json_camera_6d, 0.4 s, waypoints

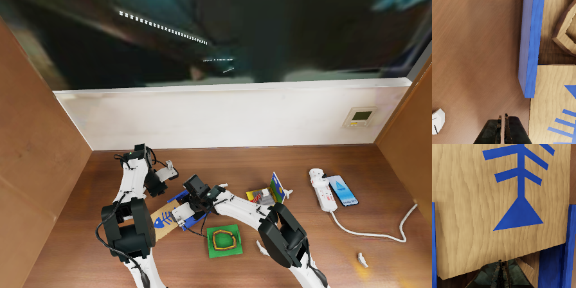R -125 270 868, -53 41 74, -54 -84 8, 0. L -224 197 863, 19 59 79, 60 57 -57, 0. Camera 882, -3 -69 -72
{"right": {"position": [-0.125, 0.270, 0.868], "rotation": [-0.657, 0.360, -0.663, -0.539, -0.839, 0.079], "gripper": 0.000}, "left": {"position": [-0.224, 0.197, 0.863], "rotation": [0.779, -0.578, 0.244, 0.598, 0.567, -0.567], "gripper": 0.000}}

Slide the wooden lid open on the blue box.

{"right": {"position": [-0.133, 0.271, 0.862], "rotation": [-0.641, 0.364, -0.675, -0.545, -0.836, 0.067], "gripper": 0.000}, "left": {"position": [-0.224, 0.197, 0.862], "rotation": [0.783, -0.576, 0.235, 0.593, 0.576, -0.563], "gripper": 0.000}}
